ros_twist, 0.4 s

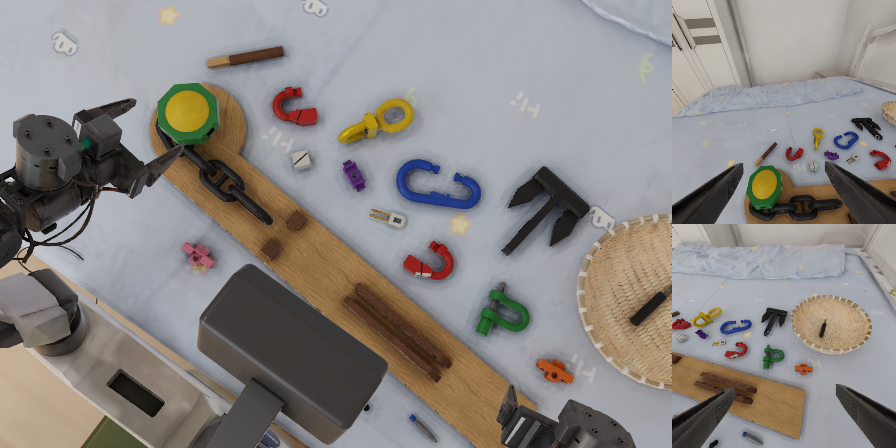R 271 -286 256, 51 11 -85, 17 -98 -2, 94. L 267 314 316, 83 -7 -55, -12 -99 -5, 79. Camera 167 -38 1190, 15 11 -98, 58 -82 0

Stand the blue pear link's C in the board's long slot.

right_twist: {linear: {x: 0.015, y: 0.039, z: -0.066}, angular: {x: -0.13, y: 0.35, z: 0.11}}
right_gripper: {position: 0.094}
left_twist: {linear: {x: 0.209, y: -0.144, z: -0.057}, angular: {x: 0.18, y: 0.33, z: -0.65}}
left_gripper: {position: 0.066}
